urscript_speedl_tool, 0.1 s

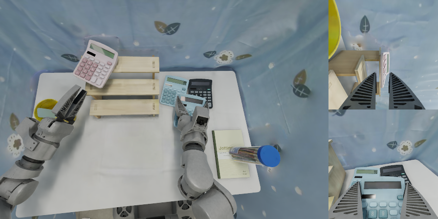R 162 563 201, 17 55 82, 98 1 -20, 117. L -264 481 197, 43 -4 90, -2 -100 -4, 34. Camera 663, 7 96 28, 100 -8 0

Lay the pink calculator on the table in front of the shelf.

speedl(in_tool([0.018, -0.090, -0.102, 0.23, 0.09, -0.12]), a=5) # right
rq_move(29) # right
speedl(in_tool([0.004, -0.002, 0.089, 0.00, 0.00, 0.00]), a=5) # left
rq_move(181) # left
